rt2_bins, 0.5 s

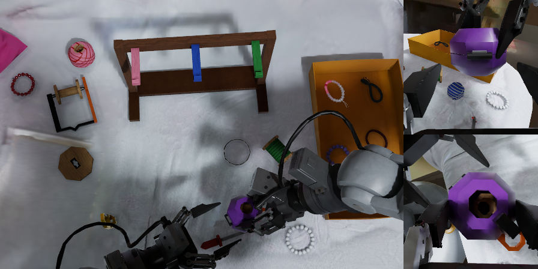R 343 -27 181, -7 59 -80, 94 -24 -25, 64. L 323 1 172, 51 -86 -8, -85 -52 13, 83. Camera 146 40 1229, 32 2 -95, 7 -100 0

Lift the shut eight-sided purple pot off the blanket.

0 128 128 128 128 128 128 195 136 114 126 131 129 128 41
